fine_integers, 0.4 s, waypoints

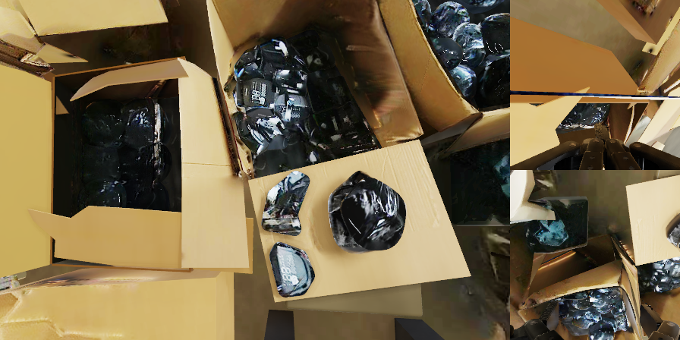R 378 -285 610, 48 1 -88, 2 100 2, 87. L 327 919 423, 64 -19 -75, 75 39 54, 0. Camera 454 196 847, 12 12 -99, 1 -99 -12
37785,-28527,60956,322,26421,205,8700,32734,91914,42285,14087,19900,2964,34

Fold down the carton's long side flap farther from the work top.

37786,-28527,60959,322,26421,204,8704,32334,96847,36547,15107,18920,2810,39
